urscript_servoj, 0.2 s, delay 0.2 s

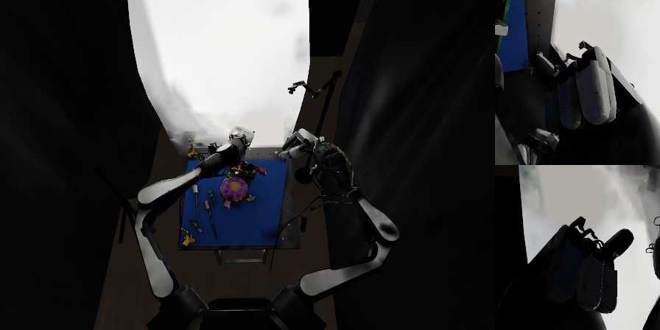R joints -3 -54 78 -5 -16 -7, 550 -175 210, 14 98 -15, -96 18 23, 20, tips 47 98 65, 49 50 71, 27 75 4, 40 74 -11, 54 71 -26. L joints -1 -94 86 51 43 16, 563 0 164, -13 -39 -91, 94 -34 1, 32, tips 29 -105 72, 29 -48 75, 13 -73 13, 26 -76 -3, 41 -77 -15. Camera -139 -24 1206, 53 0 -85, 0 -100 0
servoj([-0.0513, -0.9386, 1.3677, -0.0881, -0.2837, -0.1224]) # right
rq_move(201) # right
set_thumb([0.047, 0.098, 0.065]) # right
set_index([0.049, 0.050, 0.071]) # right
set_middle([0.027, 0.075, 0.004]) # right
set_ring([0.040, 0.074, -0.011]) # right
set_little([0.054, 0.071, -0.026]) # right
servoj([-0.0244, -1.6360, 1.5043, 0.8894, 0.7520, 0.2874]) # left
rq_move(168) # left
set_thumb([0.029, -0.105, 0.072]) # left
set_index([0.029, -0.048, 0.075]) # left
set_middle([0.013, -0.073, 0.013]) # left
set_ring([0.026, -0.076, -0.003]) # left
set_little([0.041, -0.077, -0.015]) # left

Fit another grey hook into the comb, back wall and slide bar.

servoj([-0.0722, -1.0384, 1.3519, -0.9453, -0.4841, 0.7329]) # right
rq_move(186) # right
set_thumb([0.047, 0.097, 0.065]) # right
set_index([0.049, 0.051, 0.070]) # right
rq_move(155) # left
set_thumb([0.029, -0.104, 0.072]) # left
set_index([0.029, -0.049, 0.074]) # left
